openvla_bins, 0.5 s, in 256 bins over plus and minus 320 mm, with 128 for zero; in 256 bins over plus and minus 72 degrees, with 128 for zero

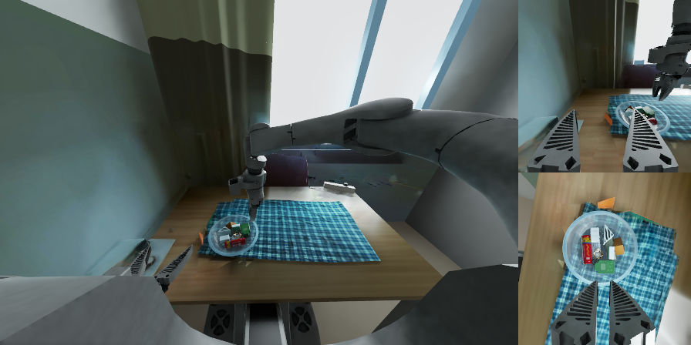R -33 198 657, -7 85 52, -22 -52 82, 25. L -277 241 452, -3 -23 97, 100 -1 2, 118. Base. Camera 587, 1 -89 -45

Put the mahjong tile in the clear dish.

done
